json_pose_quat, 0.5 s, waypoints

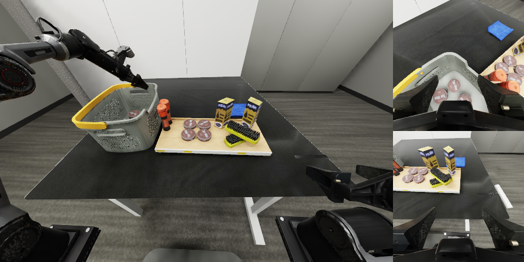R 90 -338 202, 78 -2 -63, -2 -100 1, 106. L 555 229 227, 48 -46 -75, -69 -73 0, 92. Camera -22 -24 439, 73 -2 -68, -4 -100 -1
{"right": {"position": [0.090, -0.338, 0.202], "rotation": [0.010, 0.902, -0.008, 0.431], "gripper": 0.106}, "left": {"position": [0.555, 0.229, 0.227], "rotation": [0.132, 0.868, -0.345, 0.331], "gripper": 0.092}}

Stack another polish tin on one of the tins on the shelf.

{"left": {"position": [0.568, 0.255, 0.079], "rotation": [0.128, 0.881, -0.354, 0.288], "gripper": 0.093}}
